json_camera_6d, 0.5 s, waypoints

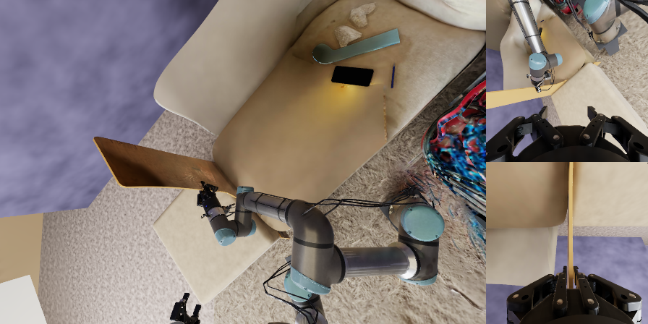R -197 111 1157, -43 -63 65, -65 71 26, 17. L -197 544 955, 23 -60 77, 38 78 50, 88. Camera 1207, -42 -6 -90
{"right": {"position": [-0.197, 0.111, 1.157], "rotation": [0.625, 0.310, 0.716, -0.650, 0.715, 0.258], "gripper": 0.017}, "left": {"position": [-0.197, 0.544, 0.955], "rotation": [0.895, -0.180, -0.409, 0.384, 0.779, 0.496], "gripper": 0.088}}

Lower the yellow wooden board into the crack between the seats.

{"right": {"position": [-0.183, 0.128, 1.143], "rotation": [0.633, 0.314, 0.708, -0.648, 0.715, 0.263], "gripper": 0.070}, "left": {"position": [-0.197, 0.544, 0.955], "rotation": [0.895, -0.180, -0.409, 0.384, 0.779, 0.496], "gripper": 0.087}}
